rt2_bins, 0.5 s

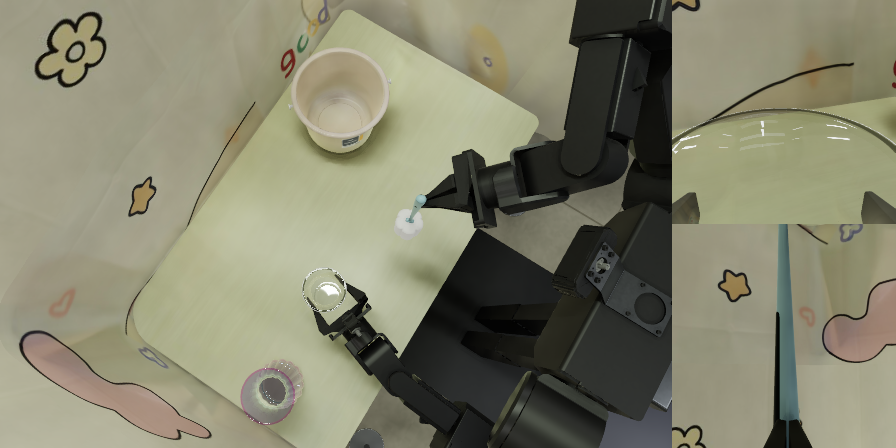R 301 18 484, 65 53 -54, -63 77 0, 1. L 370 190 159, 95 -31 -5, -31 -95 0, 71. Camera 320 226 1167, 10 -16 -98, -84 -54 0

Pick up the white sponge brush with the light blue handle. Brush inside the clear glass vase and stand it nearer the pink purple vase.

0 129 127 128 128 127 128 255 133 138 117 127 127 134 179
